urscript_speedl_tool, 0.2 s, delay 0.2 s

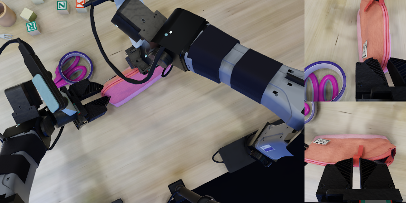R -26 651 193, -25 96 16, 82 12 56, 14. L -121 701 114, 74 47 48, 55 -2 -84, 22. Camera 764, 0 99 12, 100 0 0

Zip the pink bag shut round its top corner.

speedl(in_tool([0.009, 0.102, 0.011, 0.61, -0.01, 0.15]), a=5) # right
rq_move(236) # right
speedl(in_tool([0.000, 0.000, 0.000, 0.00, 0.00, 0.00]), a=5) # left
rq_move(255) # left
